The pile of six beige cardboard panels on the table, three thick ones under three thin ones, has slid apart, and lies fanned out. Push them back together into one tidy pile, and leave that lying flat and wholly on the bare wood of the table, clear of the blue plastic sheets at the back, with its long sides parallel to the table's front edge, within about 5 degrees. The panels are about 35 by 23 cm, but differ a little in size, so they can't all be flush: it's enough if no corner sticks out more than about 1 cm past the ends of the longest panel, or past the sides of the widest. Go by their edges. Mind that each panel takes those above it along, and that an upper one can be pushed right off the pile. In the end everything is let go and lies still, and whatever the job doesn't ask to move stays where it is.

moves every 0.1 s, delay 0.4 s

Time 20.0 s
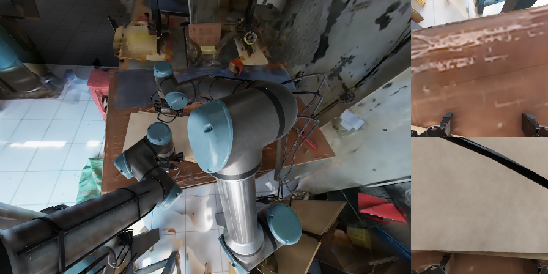C563 R468687382500600499400500495088 L472689314500600501400500502087

R495505507499487500500 L514499509500498500500
R496504505500491500500 L517499510501496500500
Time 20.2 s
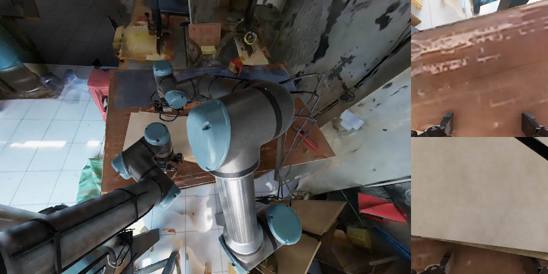C563 R468687384500600499401500485088 L471689314500600501400500507087

R496503503500494500500 L520499511501494500500
R496503501500497499500 L522499511501492500500
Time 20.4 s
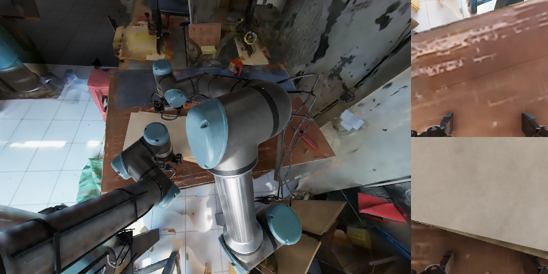C563 R467688385500600499402500478088 L471689314500600501400500509087

R496502501 L523499512500491500500
R496502500 L524499513500489500500
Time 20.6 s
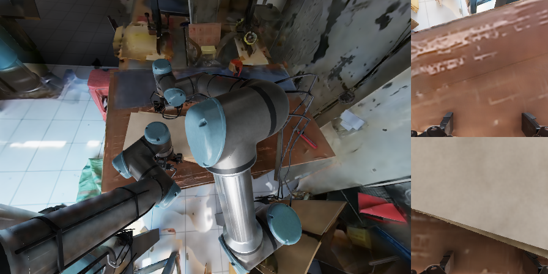C563 R467688386500600498404499471088 L473689315500600501400500508087

R497502500 L525498514501489499500
R497502500 L524498514501489499500
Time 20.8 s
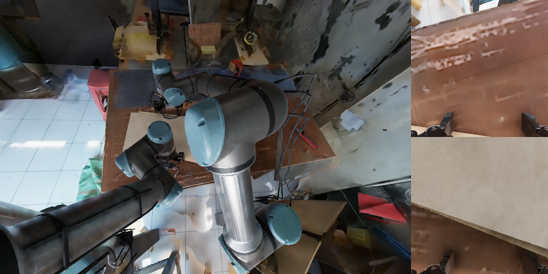C563 R466688386500600498405499469088 L475689316500600501400500505087

R496502499 L524498515501489499500
R496502499 L524498516501489500500
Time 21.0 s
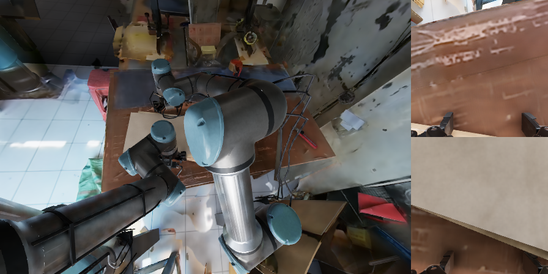C563 R466688387500600499405500469088 L477689317499600501400499501087

R496502498 L523498517501488500500
R496502498499501500500 L523499518501488500500
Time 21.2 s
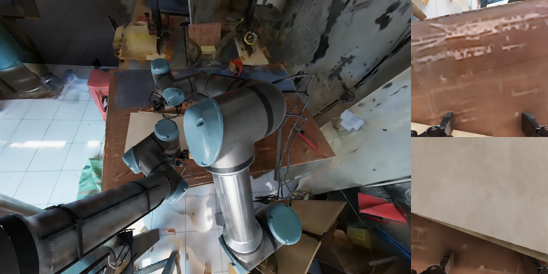C563 R466688387501600499405500469087 L479689318499600501400499498087

R495503498 L523499518501487500500
R496503498 L520499516501489500500
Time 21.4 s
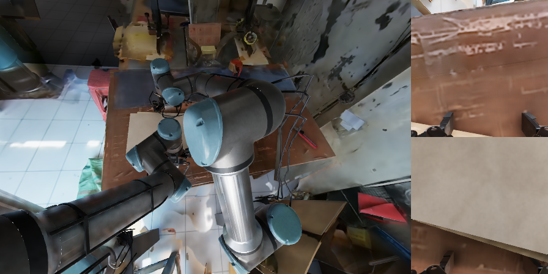C563 R465688387501600499405500469087 L482689319500600501400500492087

R496503498499502500500 L519498516501489500500
R497503498 L519498517501489500500
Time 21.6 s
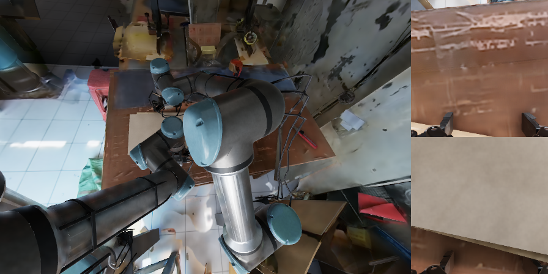C563 R465688387501600499405500469087 L484689320499600501401500488087

R497503498 L520498518501488500500
R497502498499502500500 L520498518501488500500
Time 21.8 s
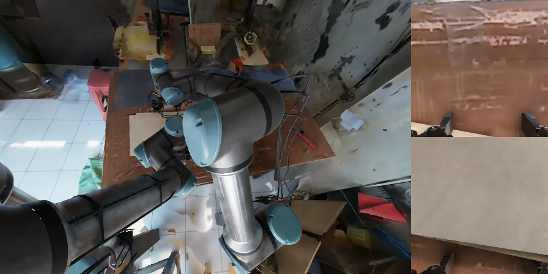C563 R464688387501600499405500469087 L486689322499600501401499483087

R499502499 L517498515501490499500
R501502501499502500500 L515499513500491499500
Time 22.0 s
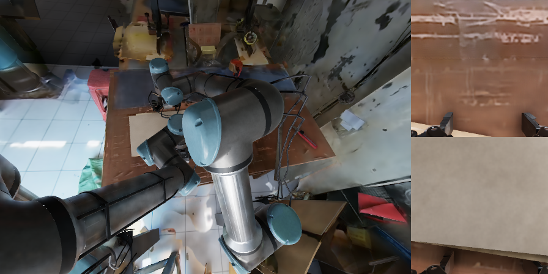C563 R464688387500600499405500470087 L488689324499600501402499478087

R505502502 L509499508500495499500
R509502504499502500500 L505499504500499500500
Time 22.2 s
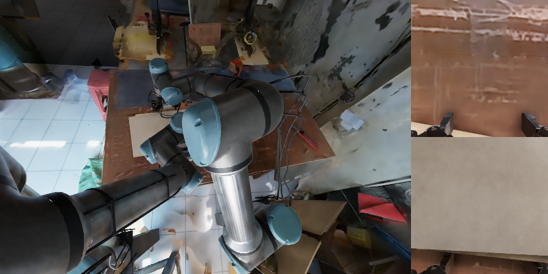C563 R464688387500600499404500470087 L490689325499600501404499474087

R514502506500503500500 L498499498501503500500
R517501507 L492499494501507500500
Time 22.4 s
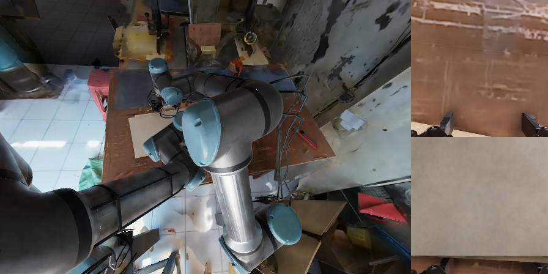C563 R463688387500600499404500471087 L492689327499600501405499469087

R516500506 L491499493501508500500
R517499506500503500500 L486499492500508500500
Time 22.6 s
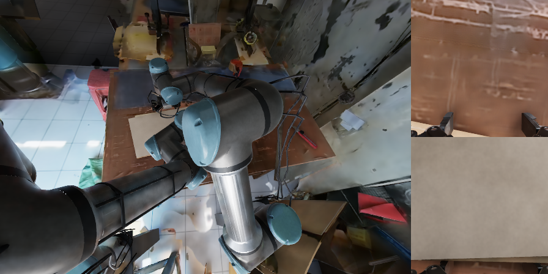C563 R464688387500600498404500472087 L494689328499600501406500466087

R519499505500504500500 L483499493500508500500
R521500505500505500500 L480499493500508500500
